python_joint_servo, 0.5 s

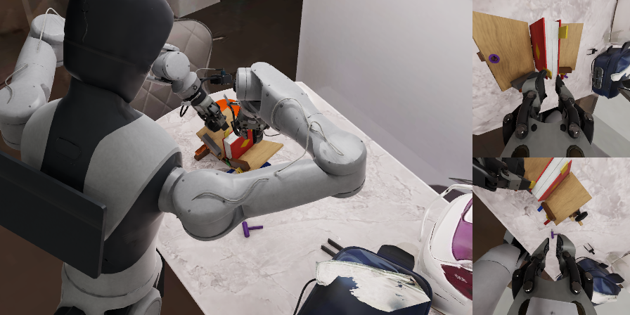R joints 23 -42 -10 -113 13 32 69, 405 -123 283, 22 20 -96, 55 -84 -5, 14. L joints -11 -57 17 -94 -45 23 -31, 462 0 216, 20 -55 -81, -28 -82 49, 15. Camera -613 -669 1398, 60 35 -72, 50 -87 0
right.servo_j([0.409, -0.739, -0.179, -1.971, 0.221, 0.558, 1.211])
right.gripper.move(0.014)
left.servo_j([-0.189, -0.987, 0.289, -1.636, -0.780, 0.396, -0.537])
left.gripper.move(0.015)

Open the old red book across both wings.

right.servo_j([0.354, -0.728, -0.106, -1.759, 0.429, 0.653, 1.135])
left.gripper.move(0.014)
